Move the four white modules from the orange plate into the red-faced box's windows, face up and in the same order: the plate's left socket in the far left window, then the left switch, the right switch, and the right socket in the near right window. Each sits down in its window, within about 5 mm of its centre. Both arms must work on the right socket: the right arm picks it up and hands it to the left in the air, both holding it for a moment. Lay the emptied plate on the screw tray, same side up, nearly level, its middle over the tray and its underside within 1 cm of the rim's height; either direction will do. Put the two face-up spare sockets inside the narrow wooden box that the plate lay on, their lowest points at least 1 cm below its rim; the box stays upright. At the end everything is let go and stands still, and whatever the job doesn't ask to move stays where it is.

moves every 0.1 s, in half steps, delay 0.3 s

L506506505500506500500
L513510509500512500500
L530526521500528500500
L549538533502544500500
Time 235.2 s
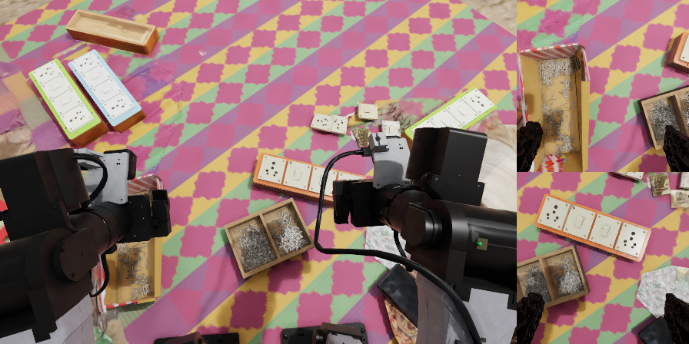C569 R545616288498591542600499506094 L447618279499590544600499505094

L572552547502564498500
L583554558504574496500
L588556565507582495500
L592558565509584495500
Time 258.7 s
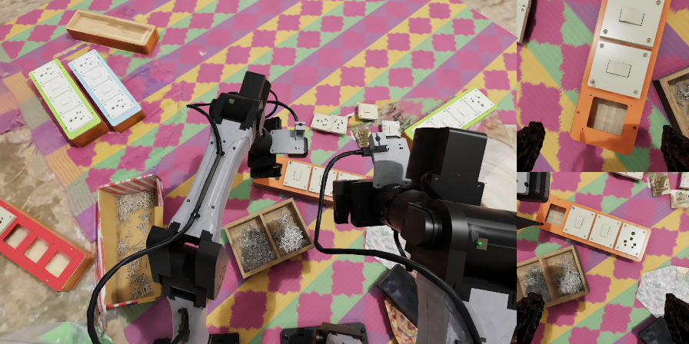C569 R545616288498591542600499506094 L516659323541591506490511401091

L522560460476510504500
L518552463478506502500
L513552467478504502500
L511554469478504502500
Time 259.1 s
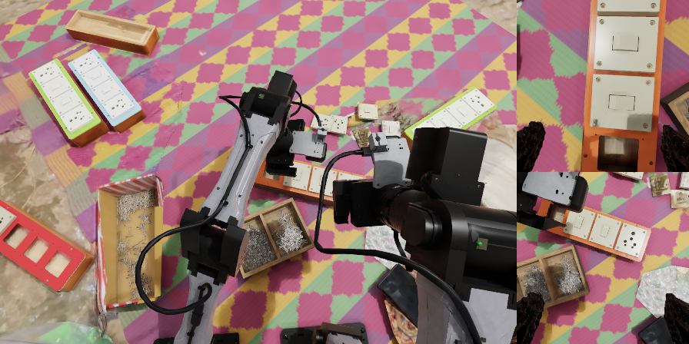C569 R545616288498591542600499506094 L525664324541591499476510404091

L511550469478504502500
L511550469478504502500
L511550469478504502500
L511550469478504502500
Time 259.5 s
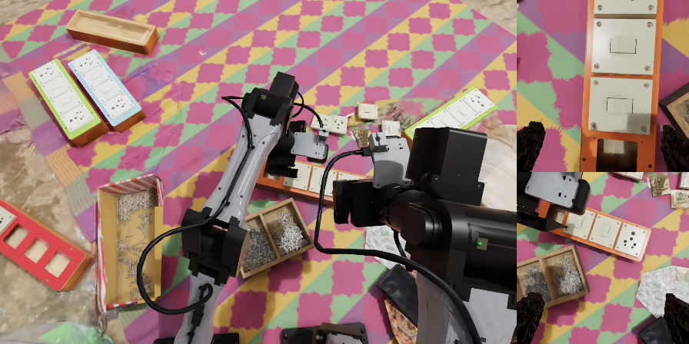C569 R545616288498591542600499506094 L526664323541591499475510404091

L509546471480502502500
L504530476486502503500
L500510484492500501500
L499496494
L496496496
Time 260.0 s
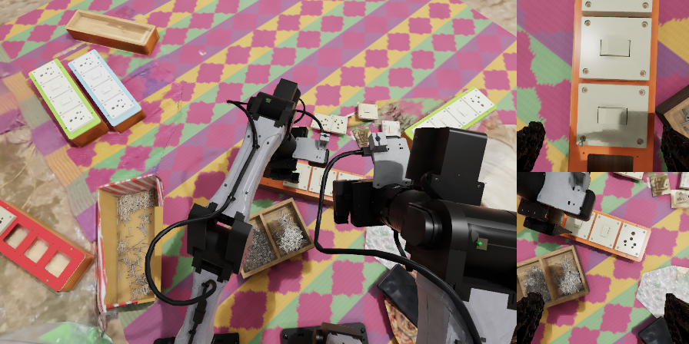C569 R545616288498591542600499506094 L528671320540591491473502404091

L496496498
L498496500
L498496500
L498496500
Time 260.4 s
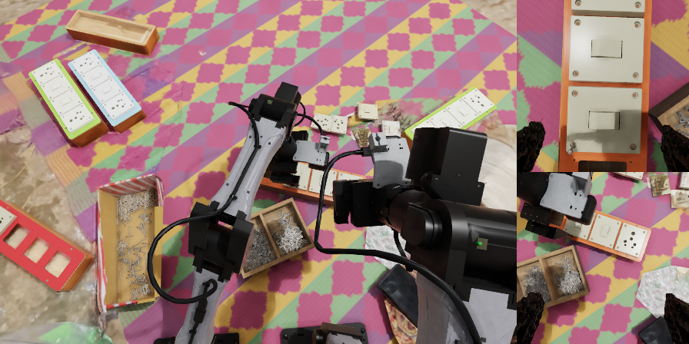C569 R545616288498591542600499506094 L528671319540591489473501404091

L498496502
L498494502
L498494502
L500494502
L500494502
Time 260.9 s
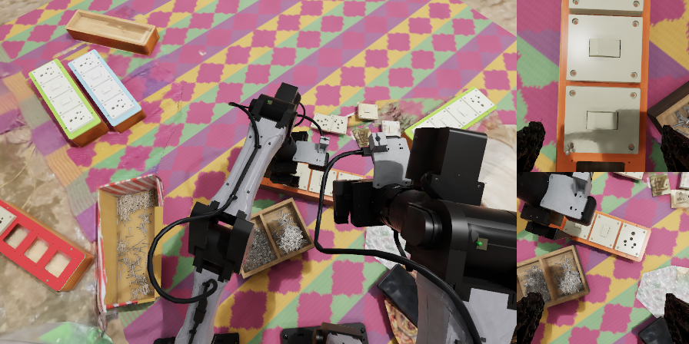C569 R545616288498591542600499506094 L527671319540591489473500404091

L500492504
L500494504
L500494504
L500494504
L500494504
L500494504
L500494504
L498500504
L498508504
L500520502
L500530502502498500500
L501524506
L503506512508498499500
L503492514510498497500
L501490512508498499500
L501490508508498499500
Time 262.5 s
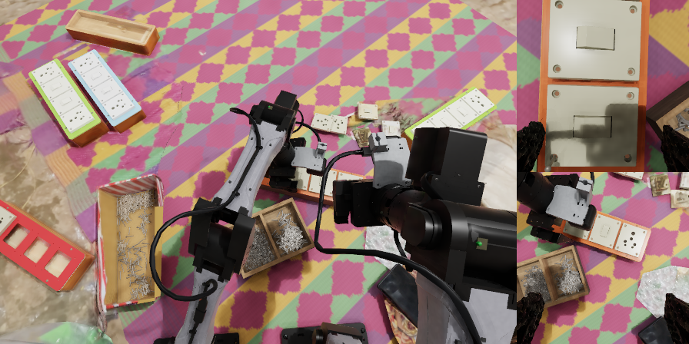C569 R545616288498591542600499506094 L527677317539591486473496404091

L501490508508498499500
L499490508506498499500
L499490508506498499500
L499502506
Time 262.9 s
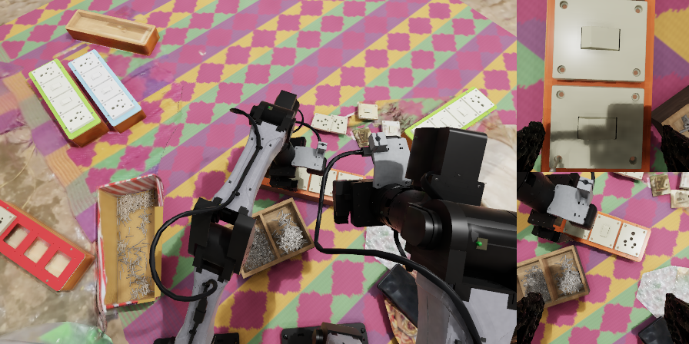C569 R545616288498591542600499506094 L527677318539591487474498404091

L500514504
L500522502
L500524502
L500518502
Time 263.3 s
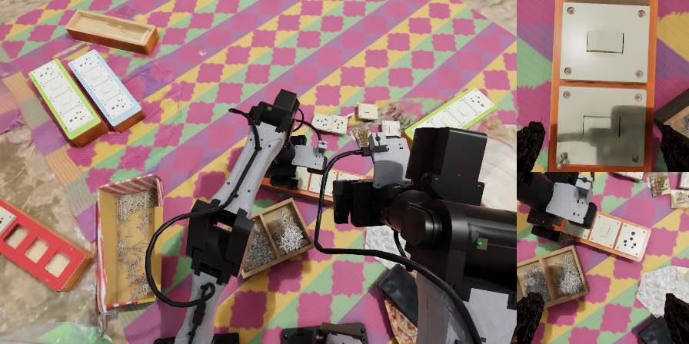C569 R545616288498591542600499506094 L528676319540591490474501403091

L498510502
L498506502
L498506500
L498506498
